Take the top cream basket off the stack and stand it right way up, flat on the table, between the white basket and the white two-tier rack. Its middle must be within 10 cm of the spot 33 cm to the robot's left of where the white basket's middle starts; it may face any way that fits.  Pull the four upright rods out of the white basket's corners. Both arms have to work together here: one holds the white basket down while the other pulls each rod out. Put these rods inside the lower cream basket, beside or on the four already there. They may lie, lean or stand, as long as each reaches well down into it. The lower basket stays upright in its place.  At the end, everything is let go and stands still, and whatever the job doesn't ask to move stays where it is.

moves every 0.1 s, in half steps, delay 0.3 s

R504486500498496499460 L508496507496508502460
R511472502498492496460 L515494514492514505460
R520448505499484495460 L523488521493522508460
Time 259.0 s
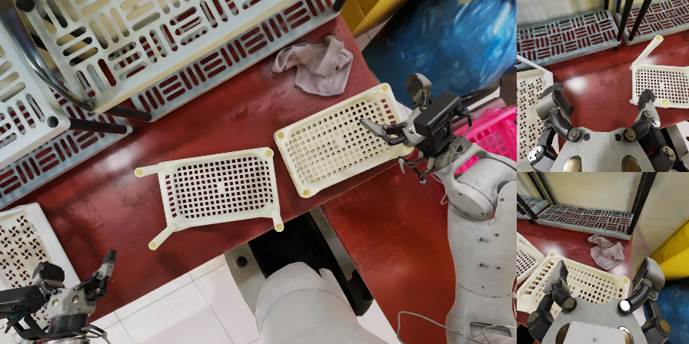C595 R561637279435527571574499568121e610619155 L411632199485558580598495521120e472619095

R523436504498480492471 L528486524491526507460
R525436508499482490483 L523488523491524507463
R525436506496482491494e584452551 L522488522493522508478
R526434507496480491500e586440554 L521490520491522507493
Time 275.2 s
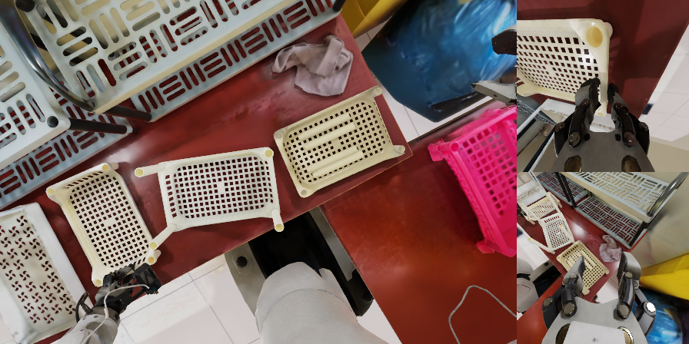C595 R576595281417545532536499593061e644593189 L411677166490597524539526412013e408557098

L503504495498500499526
L503504495498500499508
L502502497
L500502496
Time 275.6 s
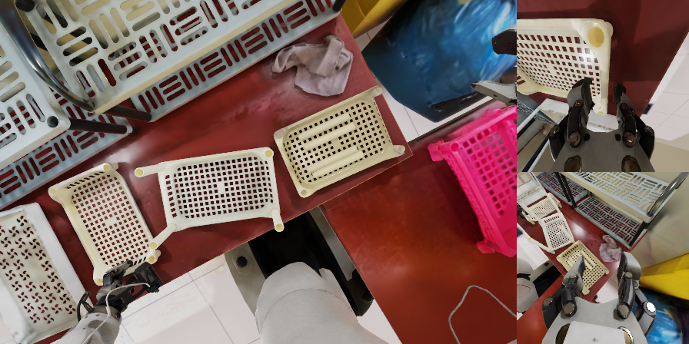C595 R576595281417545532536499593061e644593189 L411678166489597524539526412041e408559098

L500502496
L500502496
L500502496
L500502496
L500502496
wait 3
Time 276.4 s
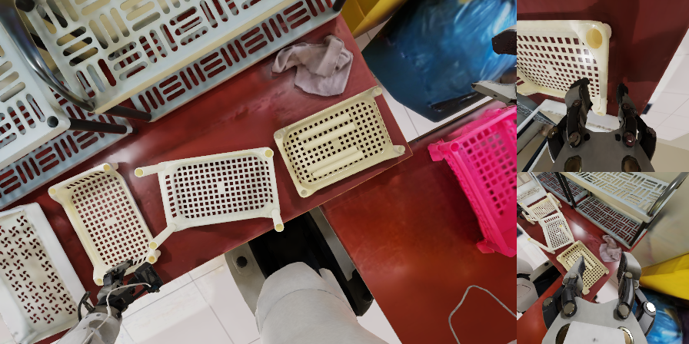C595 R576595281417545532536499593061e644593189 L411678165489597523540526412045e408559098

hold
R500500500500500500486 L502486497
R500500500500500500486 L501470494
R500500500500500500491 L515450495504496498460
L525438497507492492460
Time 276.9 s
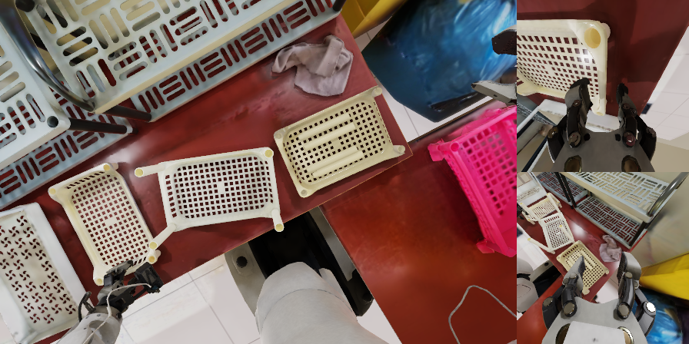C595 R576595281417545532536499593058e644593189 L411678165489597523540525412045e408557098

L525452497504496493468
L535474512511488490487
L555484529519478484500
L563490531520474479500
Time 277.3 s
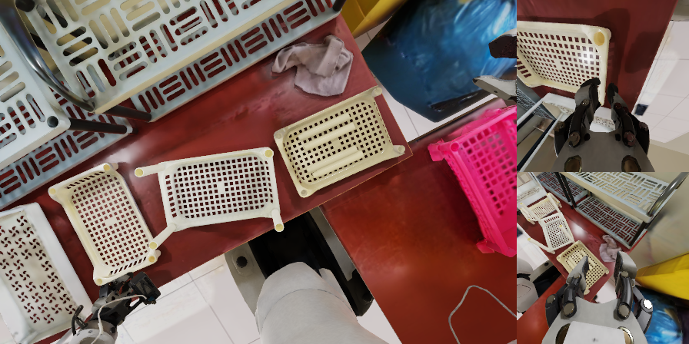C595 R576595281417545532536499593047e644593189 L414668164491596525544526414006e408547098

L562492533520474479500e496506507
R488508493500496500500 L563492535521474480500e495514509
R477516488500492500500 L569496530520476479500
R460526478500488500500 L569496530520474479500
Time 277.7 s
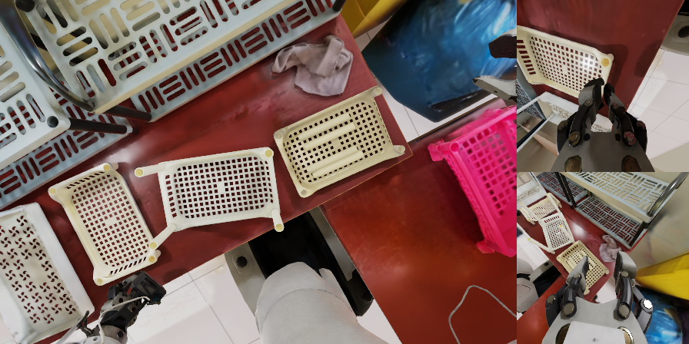C595 R576595281417545532536499593047e644593189 L424665169497593536561531427000e408545099

R450534470500484500500 L566494530521474477500
R445538467499482502500 L569494532519474476500
R445538467499482502500 L566496533518474478500
R445538467500482500500 L569496537520476479500
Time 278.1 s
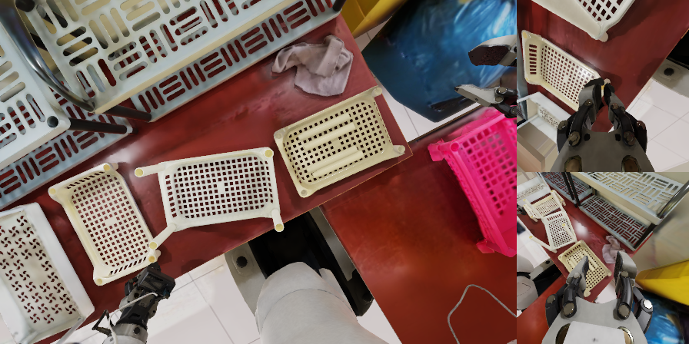C595 R570599278415545527530499595047e644594190 L436663176501586550578531445000e408550098

R444536469500482500500 L568496539519476481500
R442536468500482500500 L566494542516478481500
R443536466500482500500 L565494544516480481500
R443536466499482502500 L561494546515480483500e552598468
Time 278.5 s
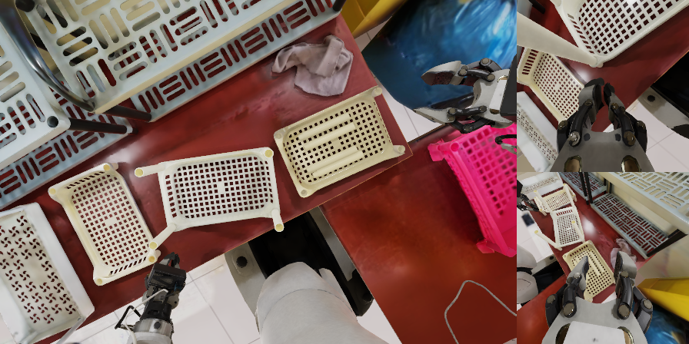C595 R559607271412545516518499598047e642597191 L449662184502578563590526465000e410563096

R445536467499482502500 L559498545514482485500e563602468
R445536467500482500500 L555498545515480483500
R444536469500482500500 L554498546514480485500
R442536468499482502500 L554500549513482487500
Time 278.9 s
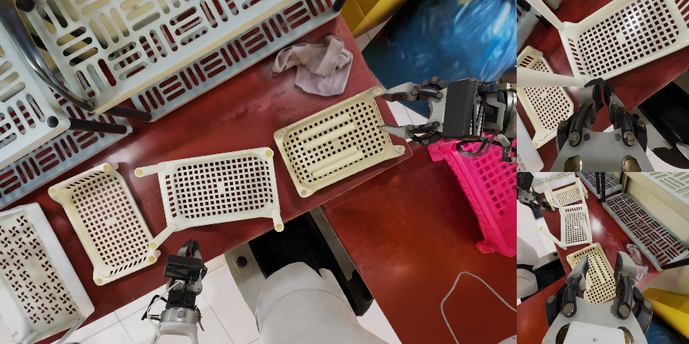C595 R548615265411545505505500600047e640600193 L462661194501570571596518481000e417581092

R444536469499484502500e492502528 L551498554514482485500
R444536473499484502500e493498531 L541506560511484486500e574576512
R448542474500484500500 L534512565511486490500e576570520
R446542477500488500500 L519520565507488492500
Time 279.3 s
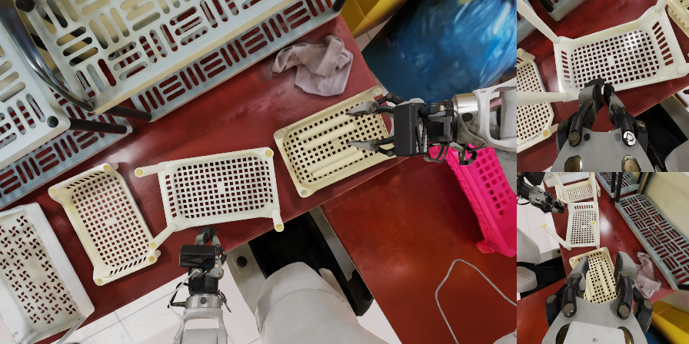C595 R536622258411545494493500600047e637603198 L472660203497563578599509496000e430599092

R442538479500490500500e479512532 L513524568506492494500
R442538484500490500500e480506537 L503526572507494497500
R447544484500490500500 L500530570505496496500
R443540487499494502500 L497536559e542532535
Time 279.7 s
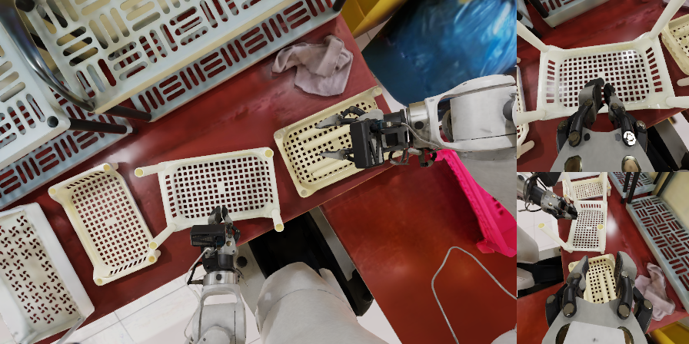C595 R525631253412545485483499599047e632607203 L478663216494558581600502506000e443612096

R443534487e473514526 L494538548503496499500e540526526
R463522492e493492531 L494528525
R475520492 L497522510
R473518495501498498500 L500518504
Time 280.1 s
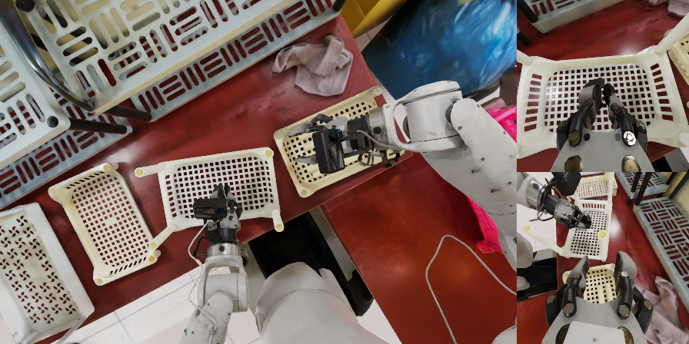C595 R514639250413545481478499598047e627611208 L479670228493556583600500508000e450619104

R472516492e488500521 L499518502
R477512496e497490524 L499514502
R486514496 L499512502
R491508499 L499506502
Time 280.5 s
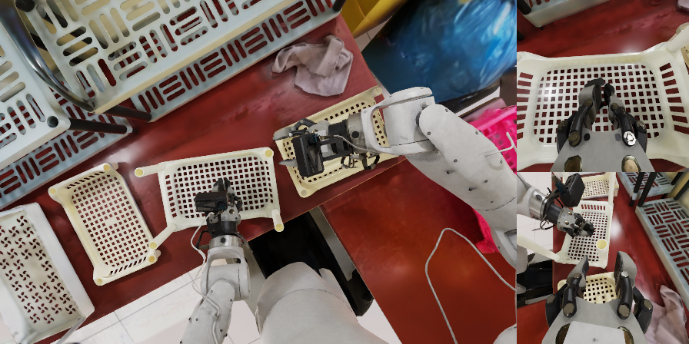C595 R507643248413545480478499597047e624611211 L479675230492556583600500510000e453621106

R491506499 L500510500
R491506499e504484521 L499512497
R489508498e506480525 L499514497
R494510499 L499516495
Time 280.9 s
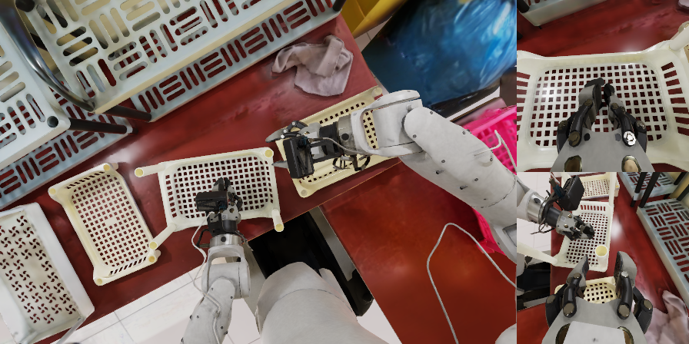C595 R504645247413545480477499597047e623610214 L479676230492555583600500509000e453621106

R491508499 L499518495
R493506500 L499520495
R496504500e500492512 L500518493
Re503490511 L498518492
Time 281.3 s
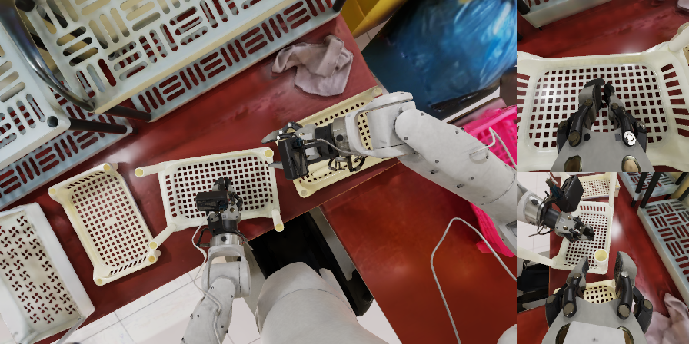C595 R502646247413545480477499597047e623609217 L479676231492554584600500509000e454621107

L498518492
L498518492
L498518492
L498518492
